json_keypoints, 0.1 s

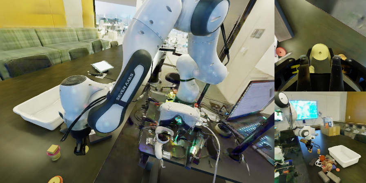R 423 421 120, 0 4 -100, -46 89 4, 38. Camera 183 647 634, 16 -83 -53, -95 -28 15
{"arm": {"points": [422.9, 416.2, 239.5, 436.0, 395.3, 118.6, 409.1, 446.7, 120.7]}}

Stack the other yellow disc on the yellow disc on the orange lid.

{"arm": {"points": [438.9, 467.3, 231.6, 443.4, 458.5, 111.6, 434.1, 476.4, 111.6]}}
